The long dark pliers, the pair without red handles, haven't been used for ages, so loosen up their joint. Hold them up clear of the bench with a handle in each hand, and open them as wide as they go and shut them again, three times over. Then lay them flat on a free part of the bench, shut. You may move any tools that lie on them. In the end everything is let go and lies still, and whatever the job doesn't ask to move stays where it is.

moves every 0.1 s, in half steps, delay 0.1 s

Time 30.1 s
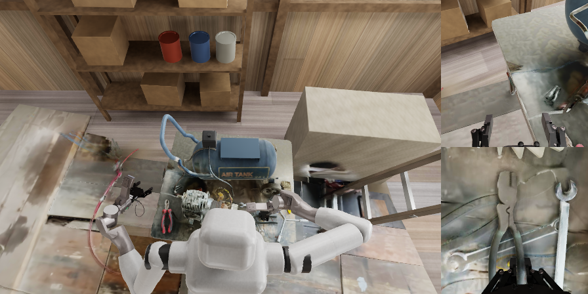C560 R551842338472596500498500600011e625737297 L395803368533558574591501459064e412789251

R514458499 L530472502504512494471e469480488
R522442500502500504490 L540462501503516492489e457472485
R537422505503502508490 L556460494501522492500
R549408506501502512490 L574448494503528488500
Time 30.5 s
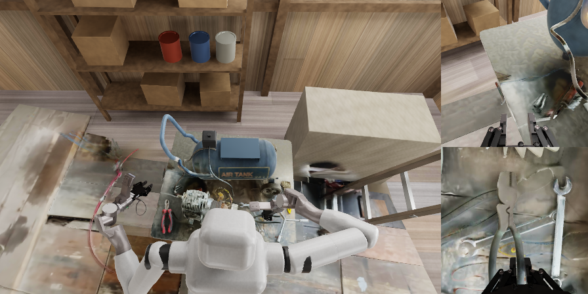C560 R554834336470596498498501600011e628734291 L402797368544554572587497450029e407785250

R549394516502504520490 L584438496505532484500e460476507
R548384520502506526490 L590432495507532483500e454472508
R536378529502508530490 L591442489505532486500
R523376534501510534490 L595442487505534484500
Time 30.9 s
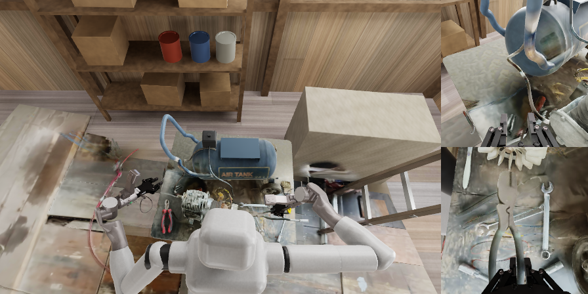C560 R563812337455589497499503600011e631729274 L420784367565544562572489432029e400781252

R501376538501508540490 L597440488507534481500e468482525
R487378539501508542490 L597440488509534481500e464476525
R467382539501510542490 L597452482507536485500
R453388540501510544490 L599450482507534483500
